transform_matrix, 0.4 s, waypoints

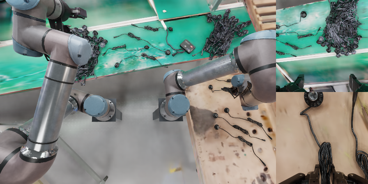R 163 -742 -94, 0 0 -100, 94 -34 0, 23. L 373 287 443, 53 -1 -85, -1 100 -2, 88. Camera -108 0 986, 23 -1 -97, -1 -100 0
right matrix: 0.343 0.939 -0.002 0.163 0.939 -0.343 -0.002 -0.742 -0.003 -0.001 -1.000 -0.094; gripper: 0.023
left matrix: -0.851 -0.009 0.526 0.373 -0.017 1.000 -0.011 0.287 -0.526 -0.018 -0.850 0.443; gripper: 0.088

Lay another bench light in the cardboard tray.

right matrix: 0.342 0.940 -0.002 0.164 0.940 -0.342 -0.002 -0.742 -0.003 -0.001 -1.000 -0.070; gripper: 0.046
